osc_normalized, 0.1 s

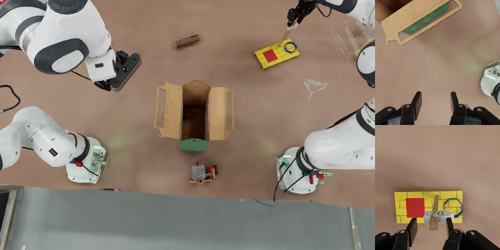R 645 -470 218, -4 0 -100, 44 -90 -2, 49. L 192 270 412, 0 0 -100, -88 48 0, 48. Camera -145 23 1114, 26 0 -96, 5 -100 1

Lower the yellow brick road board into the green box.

[-0.001, 0.002, -0.003, 0.000, 0.000, 0.000, -0.09, 0.000, 0.000, 0.000, 0.000, 0.000, 0.000, -0.07]
